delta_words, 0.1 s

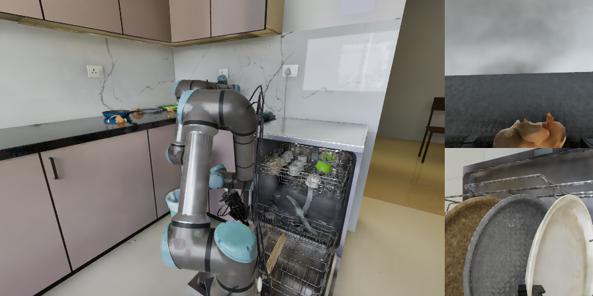R 115 678 891, 46 83 -32, -68 56 47, 7. L 59 250 1931, 20 88 43, 81 9 -58, 87. Camera 1115, 0 30 95, 100 0 0

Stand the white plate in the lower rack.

R left 3 down 28 away 1 tipaway 0 close 7 L right 2 down 9 away 3 tipaway 0 open 1
